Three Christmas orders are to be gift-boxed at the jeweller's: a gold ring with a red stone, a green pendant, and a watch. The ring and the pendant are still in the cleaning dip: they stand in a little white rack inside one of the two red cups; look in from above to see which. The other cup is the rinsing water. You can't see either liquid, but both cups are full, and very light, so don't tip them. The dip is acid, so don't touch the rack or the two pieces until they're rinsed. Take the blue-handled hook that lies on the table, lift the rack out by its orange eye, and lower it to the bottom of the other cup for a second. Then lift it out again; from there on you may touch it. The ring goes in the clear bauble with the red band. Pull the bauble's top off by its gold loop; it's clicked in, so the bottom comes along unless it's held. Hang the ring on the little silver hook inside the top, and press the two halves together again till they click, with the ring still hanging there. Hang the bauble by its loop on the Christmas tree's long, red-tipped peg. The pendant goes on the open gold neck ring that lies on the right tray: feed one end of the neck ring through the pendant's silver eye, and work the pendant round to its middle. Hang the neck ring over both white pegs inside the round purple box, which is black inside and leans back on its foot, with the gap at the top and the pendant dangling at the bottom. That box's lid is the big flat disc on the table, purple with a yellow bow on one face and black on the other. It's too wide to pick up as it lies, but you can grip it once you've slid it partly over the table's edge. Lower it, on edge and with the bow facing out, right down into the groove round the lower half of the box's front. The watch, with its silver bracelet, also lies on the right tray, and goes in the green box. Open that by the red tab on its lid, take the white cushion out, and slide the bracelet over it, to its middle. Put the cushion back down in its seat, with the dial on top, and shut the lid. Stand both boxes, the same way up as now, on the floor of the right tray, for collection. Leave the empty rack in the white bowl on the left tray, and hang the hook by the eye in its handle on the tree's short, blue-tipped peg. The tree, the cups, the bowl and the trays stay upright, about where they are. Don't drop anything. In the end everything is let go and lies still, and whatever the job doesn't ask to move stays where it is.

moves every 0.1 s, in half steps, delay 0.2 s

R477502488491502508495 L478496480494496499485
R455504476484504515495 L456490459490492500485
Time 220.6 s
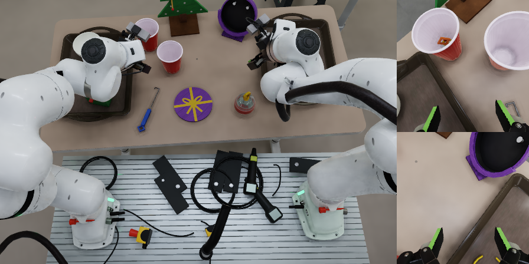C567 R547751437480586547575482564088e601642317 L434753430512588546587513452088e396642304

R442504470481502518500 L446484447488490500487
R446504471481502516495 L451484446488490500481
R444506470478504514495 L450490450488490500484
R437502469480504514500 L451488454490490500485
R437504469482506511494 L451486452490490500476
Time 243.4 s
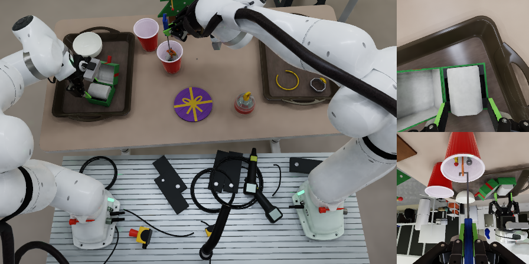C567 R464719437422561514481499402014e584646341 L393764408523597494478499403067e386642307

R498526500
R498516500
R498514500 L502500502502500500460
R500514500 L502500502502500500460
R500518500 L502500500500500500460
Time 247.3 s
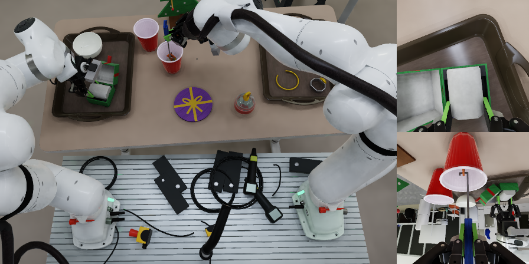C567 R464723438422561515481500402014e582647343 L393765408523597495478500403051e386642308

R502434500
R502432500
R510430498500498498490
R518432499500496498490
R545460500500488500490
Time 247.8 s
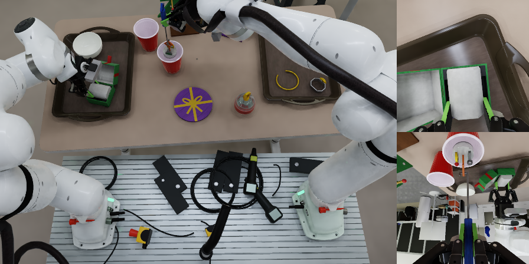C567 R464702437422560515482500402014e586645338 L393765408523597495478500403051e386642308

R565488502498482500490
R555504502498486500490
R551500499500486500490
R553502492502482500490
R555504498498486500490
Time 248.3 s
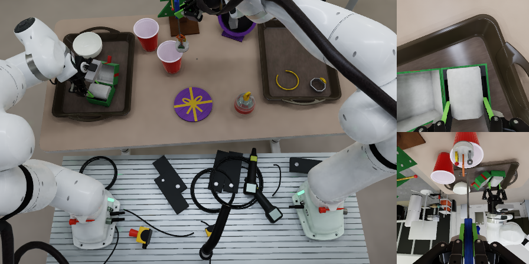C567 R476698438421561505494500400014e590644335 L393765408523597495478500403051e386642308

R557506502498486500490
R552514497500482500490
R551514499500486498490
R553518502500486500490
R546526496500484500490
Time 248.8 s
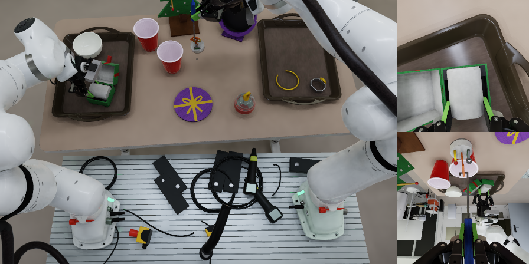C567 R489700438421561494507500400014e592643335 L393765408523597495478500403051e386642308

R547524500498486500490
R547526504500486500490
R542532498500482498490
R538534499500486498490
R541536503498486500490
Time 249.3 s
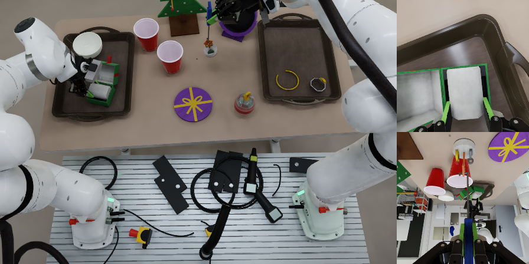C567 R501707438422561484520500402014e594644338 L393765408523597495478500403051e386642308

R538538497500484500490
R536534499500486498490
R535540504500486500490
R528540497500484500490
R528542499498486498490
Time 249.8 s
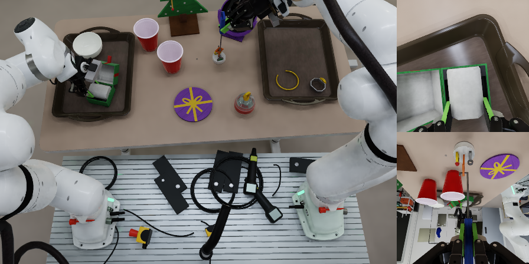C567 R511717438425561473534500406014e593646345 L393765408523597495478500403051e386642308

R519530505500494498490
R506516499
R504520497
R502526498
R500516500
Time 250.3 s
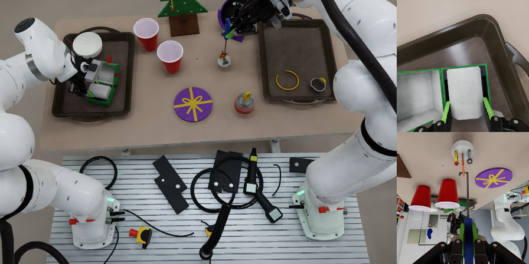C567 R515725438427561469539500408014e593647349 L393765408523597495478500403051e386642308

R498510498
R500510498
R500510498
R500510500
R500510500
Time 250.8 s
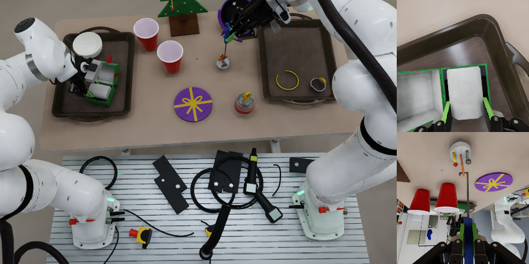C567 R515729438427561469539500408014e593648350 L393765408523597495478500403051e386642308

R500510500
R500512500
R500512500
R500512500
R500506500
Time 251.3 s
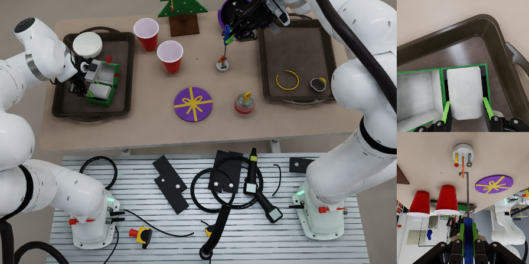C567 R515732438427561469539500408014e592648351 L393765408523597495478500403051e386642308

hold
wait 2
R506500489
R510500478
R513496471
R512492475
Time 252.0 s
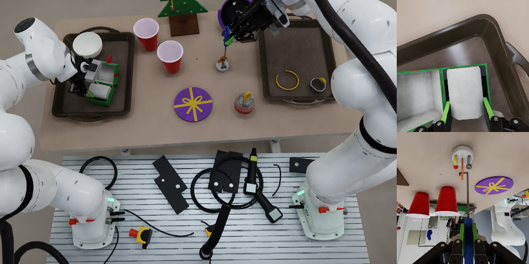C567 R515733437427561469539500408014e592648350 L393765408523597495478500403051e386642308

R506468487502498500490
R503446495504496499490
R497456507519480492490
R492486514534464486490
R484510521540458483490
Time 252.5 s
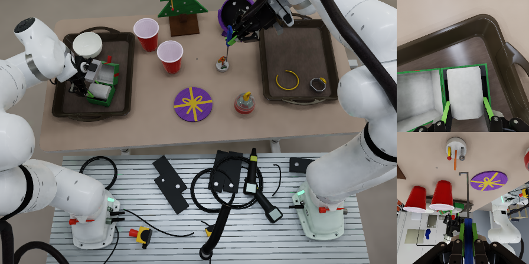C567 R517725434429563469543504410014e594646345 L393765408523597495478500403051e386642308

R483512528540460483490
R489508526538458483490
R486508525536456483490
R485510527534454484490
R489510528534454486490
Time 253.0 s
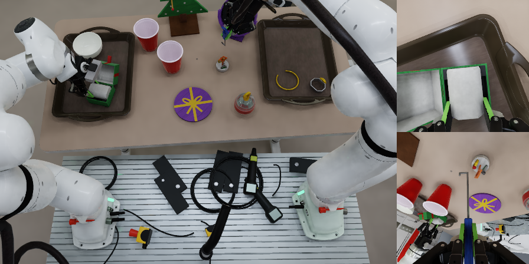C567 R513726439451582472575523438014e590647348 L393765408523597495478500403051e386642308

R489508526532452484490
R488508525532452484490
R485508527529450482490
R487508527528450485490
R489506526525450483490
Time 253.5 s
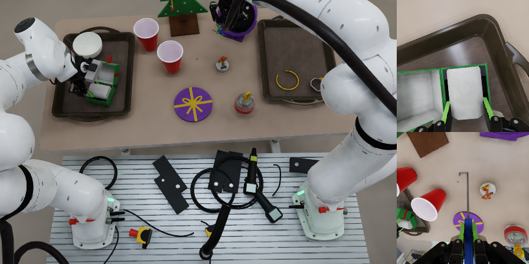C567 R509728445474595482596524485014e585650352 L393765408523597495478500403051e386642308

R489506526525450483490
R489506526525448483490
R487506527523448484490
R489508526521448482490
R486506525521448480490
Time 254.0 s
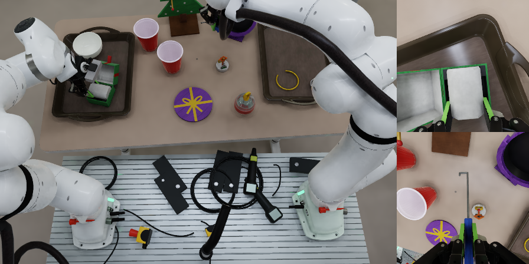C567 R506729451493600498593508536014e581652355 L393765408523597495478500403051e386642308

R486506525521448480490
R488504525519448480490
R491506526516448479490
R489506526516448479490
R484506525518448478490
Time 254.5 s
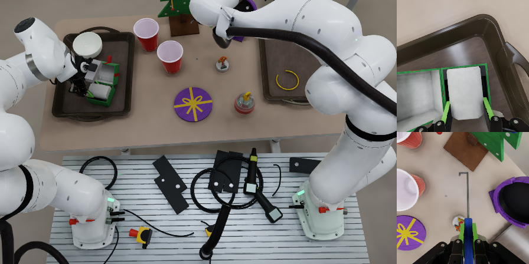C567 R502730457507598516564483575014e577654356 L393765408523597495478500403051e386642308

R486504525518448478490
R490506524516448477490
R490506524514448475490
R488506525514448475490
R486506523514448475490
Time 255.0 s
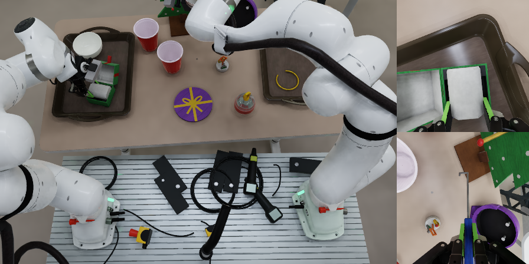C567 R498731463514592536516462591014e575655356 L393765408523597495478500403051e386642308

R488506523513448473490
R488504525513450473490
R486504525513450473490
R486506525513450473490
R488506523513450471490
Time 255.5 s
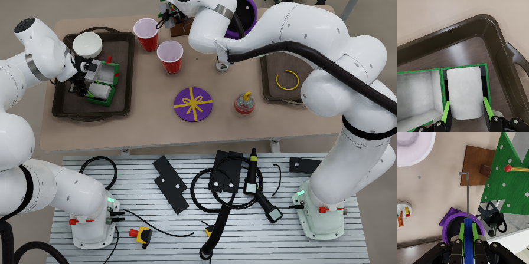C567 R495732468514584553463455581014e574655356 L393765408523597495478500403051e386642308

R488506523515450471490
R488504525515450469490
R488506525513450469490
R488504525513452469490
R486504523515452469490
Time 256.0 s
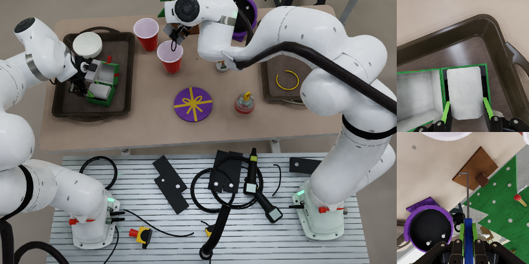C567 R490734474506572569416466543014e574655357 L393765408523597495478500403051e386642308

R488506523515452469490
R488506523514452467490
R488504525514454467490
R486504523514454467490
R490504514509474482490
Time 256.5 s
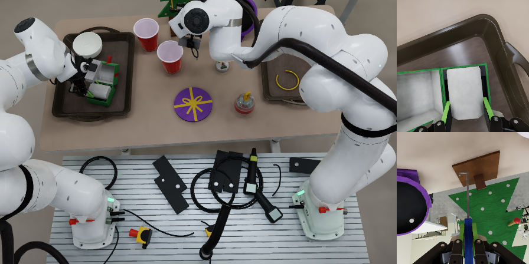C567 R487734479494564577401488502014e575656359 L393765408523597495478500403051e386642308

R499502508504492497490
hold
hold
R502500502
R502500502
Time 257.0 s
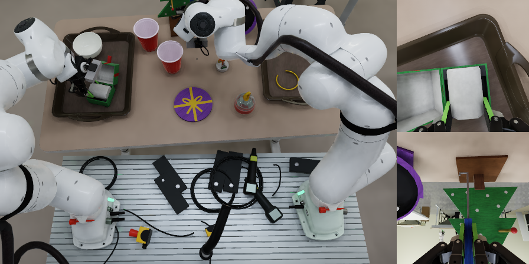C567 R485735481488561578401499485014e575657360 L393765408523597495478500403051e386642308

R502500502
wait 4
R501498506
R500498512
R499498516
R495502517
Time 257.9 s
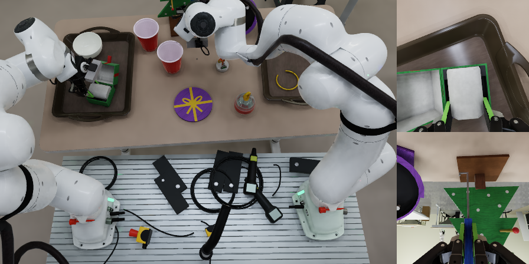C567 R486734482488560579401499486014e575658361 L393765408523597495478500403051e386642308

R495502515
R497500515
R496500513
R496502513
R494502513
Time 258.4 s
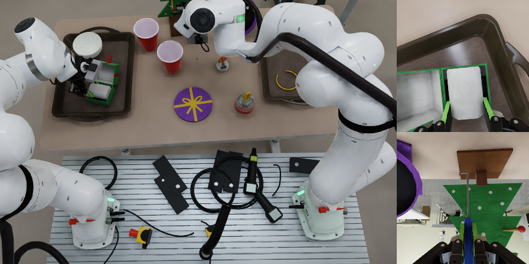C567 R485734486489560579401500486014e574659363 L393765408523597495478500403051e386642308

R495502515
R495500517
R497500517
R498500511
R496500511
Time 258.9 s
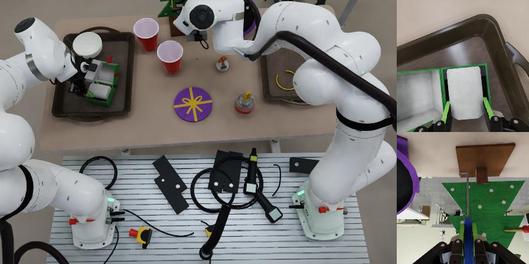C567 R485735489489560579401500486014e573661364 L393765408523597495478500403051e386642308

R494502513
R494502513
R497508507
R498510500
R498508500
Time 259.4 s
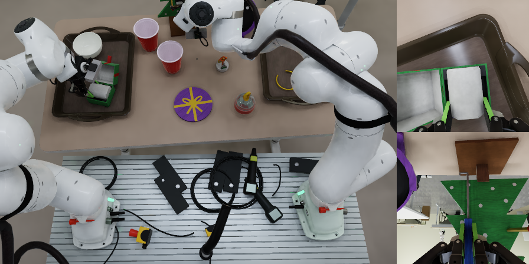C567 R484735491489560579401500486014e573662366 L393765408523597495478500403051e386642308

R498502502
hold
hold
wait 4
R500502500498500500526
R500500500500502500526
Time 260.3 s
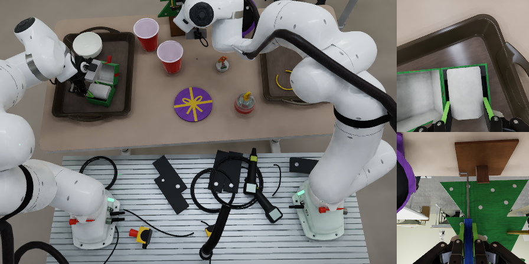C567 R484736491488561579401499486014e573662367 L393765408523597495478500403051e386642308

R500500500500500500526
R500500500500500500516
R500502500500500500506
hold
hold
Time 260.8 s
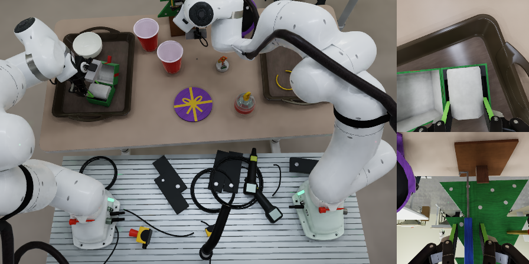C567 R484736492488561579401499486041e572662366 L393765408523597495478500403051e386642308

hold
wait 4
R504480477
R507462452
R525462436497510507500
R538478440494520511500
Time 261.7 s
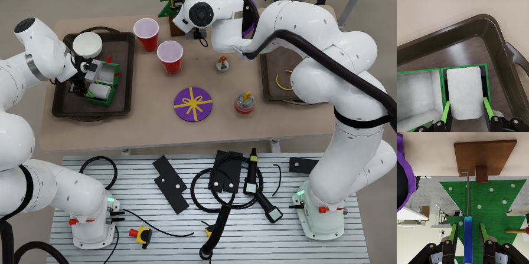C567 R484734489488560579401499485040e573661365 L393765408523597495478500403051e386642308

R551502454490532522500
R560510461487544531500
R568516463488548533507
R566518461488548535507
R566518461490548534510
